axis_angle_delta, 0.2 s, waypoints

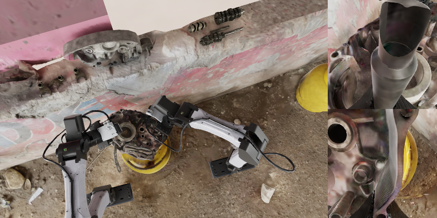R 239 4 147, 9 43 -90, 76 -62 -22, 9. L 248 180 245, 32 -66 -68, -95 -21 -24, 11. Camera -10 44 1120, 32 -8 -95, -25 -97 0

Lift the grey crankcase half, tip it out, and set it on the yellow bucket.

right position: -0.3 -0.6 5.4; rotation: 0.93 -0.26 0.25 9.3; gripper: 0.0
left position: 0.3 -1.8 6.0; rotation: -0.21 -0.95 0.24 5.0; gripper: 0.0
